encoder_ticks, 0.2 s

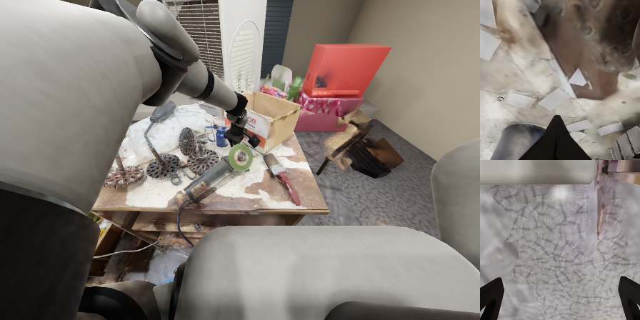R joints -34 73 -108 -115 -4 37 -3, 121 -261 -210, -1 0 -100, 100 0 -1, 89. L joints -98 8 -112 -63 26 11 -56, 555 92 46, 10 20 -97, -88 47 1, 0. Torso joints 552. Base. Camera 64 59 459, 70 0 -72, 0 -100 0
1659,2877,823,744,2003,2471,2013,89,936,2140,772,1333,2341,2173,1415,0,552,0,0,2048

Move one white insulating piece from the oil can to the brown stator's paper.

1659,2877,823,744,2003,2471,2013,89,958,2125,780,1353,2367,2232,1415,0,552,0,0,2048
